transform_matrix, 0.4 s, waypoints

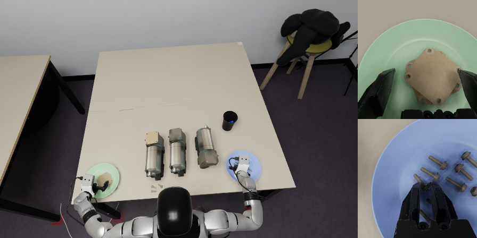R 288 -333 20, 63 -13 -76, -21 -98 -1, 11. L 263 403 41, 75 -21 -62, -26 -97 2, 81. Camera -86 -8 1174, 52 -2 -85, -7 -100 -2
right matrix: 0.745 -0.211 0.633 0.288 -0.167 -0.978 -0.128 -0.333 0.645 -0.010 -0.764 0.020; gripper: 0.011
left matrix: 0.604 -0.258 0.754 0.263 -0.149 -0.966 -0.211 0.403 0.783 0.015 -0.622 0.041; gripper: 0.081

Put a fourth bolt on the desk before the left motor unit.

right matrix: 0.757 -0.210 0.619 0.285 -0.167 -0.978 -0.127 -0.332 0.632 -0.007 -0.775 0.059; gripper: 0.000
left matrix: 0.603 -0.259 0.755 0.263 -0.148 -0.966 -0.213 0.403 0.784 0.017 -0.621 0.041; gripper: 0.082
